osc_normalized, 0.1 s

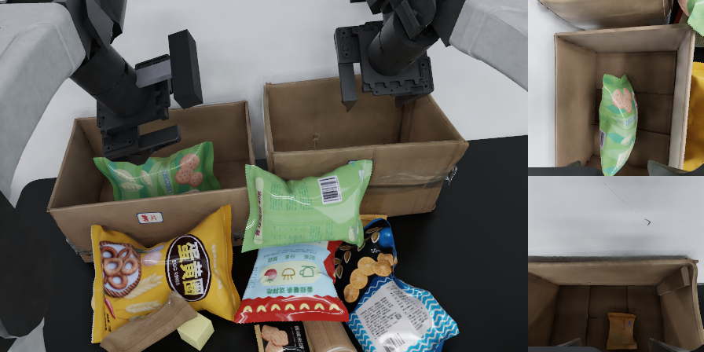R 478 -92 202, 63 3 -78, 4 -100 -1, 74. L 440 263 204, 35 -25 -90, -94 -9 -34, 74. Camera -50 87 623, 69 -1 -73, -6 -100 -4

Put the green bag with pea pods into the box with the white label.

[-0.002, 0.000, 0.000, 0.002, 0.002, -0.005, -0.99, 0.000, 0.003, 0.003, 0.000, 0.000, 0.000, -1.00]
